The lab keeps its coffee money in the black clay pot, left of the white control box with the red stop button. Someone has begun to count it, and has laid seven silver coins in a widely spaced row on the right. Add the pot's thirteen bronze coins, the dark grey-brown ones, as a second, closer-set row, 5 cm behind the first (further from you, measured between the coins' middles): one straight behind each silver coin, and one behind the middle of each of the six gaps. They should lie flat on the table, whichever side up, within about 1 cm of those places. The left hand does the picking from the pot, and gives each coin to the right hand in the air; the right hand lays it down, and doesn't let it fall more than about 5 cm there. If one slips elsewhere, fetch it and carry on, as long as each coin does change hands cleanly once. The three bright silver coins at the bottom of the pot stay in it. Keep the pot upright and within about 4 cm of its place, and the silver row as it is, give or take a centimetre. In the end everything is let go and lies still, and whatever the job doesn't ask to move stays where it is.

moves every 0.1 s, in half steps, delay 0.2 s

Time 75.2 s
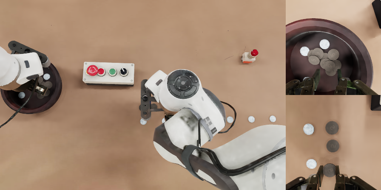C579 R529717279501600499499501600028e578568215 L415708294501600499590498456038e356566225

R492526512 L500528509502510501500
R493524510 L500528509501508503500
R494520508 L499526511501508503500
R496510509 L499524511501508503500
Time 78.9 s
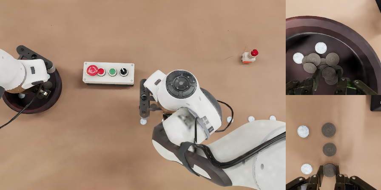C579 R528721280500600500499500600028e576570218 L415715295501600500587499450038e358570230

R500500500500500500511 L498498499500500500462
L498498499500500500472
L500498500500500500472
L500498500500500500472
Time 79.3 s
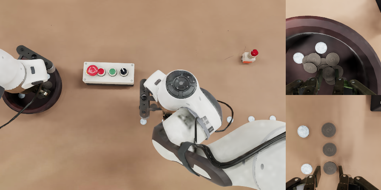C579 R528721280500600500499500600038e576570218 L415715295501600500587499450028e357570230

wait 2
R500494500500500500512 L500494500
R500488500500500500512 L500488500
R500466500500500500511 L500466500500494500490
R501446498 L500444500500488500490
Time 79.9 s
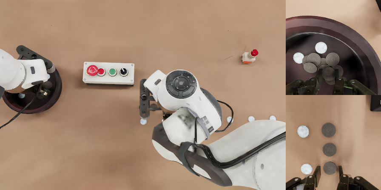C579 R527721281500600500499500600050e576570217 L415715295500600500587500450028e357569229

R504416497 L500428500500476500490
R504390496 L501420498501464498490
R505378494503500517500 L501420498499456497490
R504376491504502533500 L499426497498454495490
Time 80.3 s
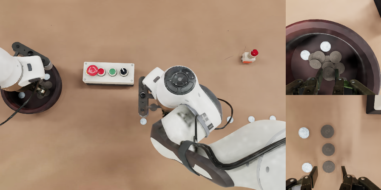C579 R527716282500600499499501600051e578568215 L414709296499600501589501454028e356567226

R505384485504502547500 L513422493495462479490
R513394478503500553500 L527418491492472462490
R515400479506500555500 L537414489491482451490
R512404481508500555500 L538416488493488447490
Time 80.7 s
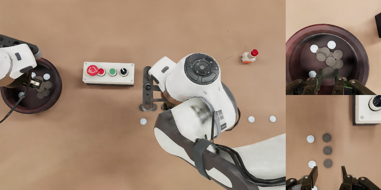C579 R525700283485599499501501600051e585563207 L415697297503600500596497471028e354563218

R506406483509502554500 L544420484494490445490
R504408484509502554500 L554424482496490446490
R499410484507502553500 L564432479496490446490
R496410485506502555500 L572436478495490448490
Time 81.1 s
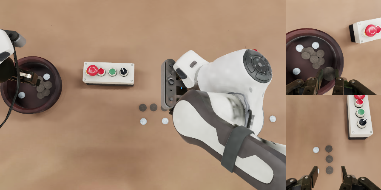C579 R523686283456590501502500600051e593559197 L423682296533594496592467478028e351559210

R493416487506502555500 L575444480493490447490
R490420488506504555500 L578448483494490450490
R495440488506504541500 L556464490495490462490
R490444488507504539500 L558468491496490462490
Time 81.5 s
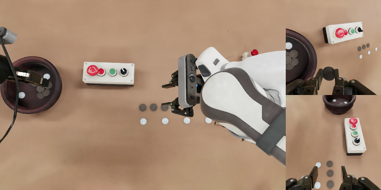C579 R521675283434575502503500600051e597557192 L436673292558581494580442483028e350558205

R483444489505504543500 L567466491494490459490
R485450490505504538500 L559472494496490464490
R483452494507504539500 L566474493496490464490
R479452496508506542500 L576476496495490462490
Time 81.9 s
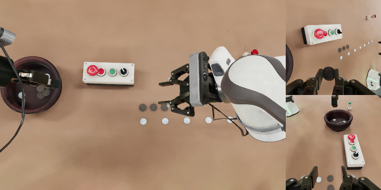C579 R518670283423563503504501600051e599557192 L444668290571571494569429486028e351558205

R482458495508506538500 L566484497495490466490
R476464499507506539500 L573490501494490463490
R470468503505506543500 L580492505491490460490
R472478506506506537500 L572496509493490465490
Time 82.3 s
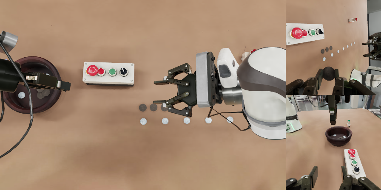C579 R513663283412548504504501600051e599557192 L454663287582557495556418488028e351558205

R465488512505508538500 L579498513492490462490
R456490516506508541500 L587496514492488458490
R463494515506508537500 L574498517493490465490
R450502520506508532500 L577504516491490464490
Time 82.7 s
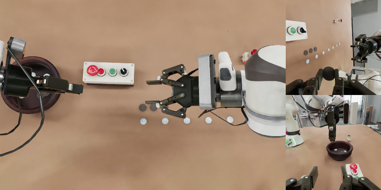C579 R506658282404527504505501600051e597558196 L466659284593537495537407492028e353560210

R440502526506510528500 L575504520491488464490
R435500528506508523500 L570504522493488465490
R439506523506506514500 L565510522491488469490
R450508520505506507500 L557514524492488471490
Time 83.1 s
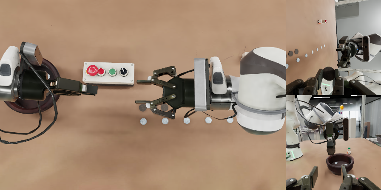C579 R498657283401512506506502600051e594560203 L477656283598519496519402495028e355563217

R462506519505508503500 L552514526492488476490
R471502517505508503500 L546516525493488479490
R477502515506508501500 L537516525493490483490
R484504514506508501500 L529518523495490488490
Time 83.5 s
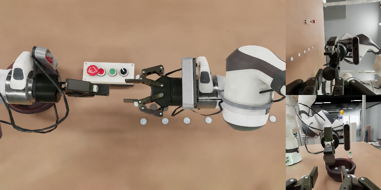C579 R492658283401509505505503600051e590561207 L483655283600507497507400497028e357566224

R483508516507508499500 L520520523495490493490
R480510517505508498500 L513520522496490496490
R476512517505508498500 L510518521496490498490
R474512516505510498500 L507518521496492500490
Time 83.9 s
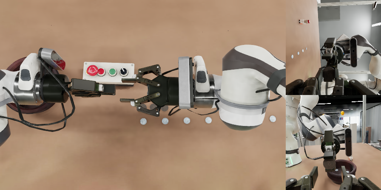C579 R490657284400508505505502600051e590562207 L486655283600500497500400498028e358568228

R479512516505510498500 L506520519496492500490
R486512515505510498500 L506520519496492500490
R492512516505508498500 L505522516496492500490
R496510516505510498500 L504518513497494501490
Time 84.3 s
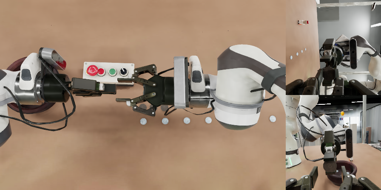C579 R488657284400508505505503600051e589562208 L487655284600499498499400498028e359569228

R496510516506510496500 L503512508
R496510516505510498500 L502506505
R497508510505506498500
R497506505
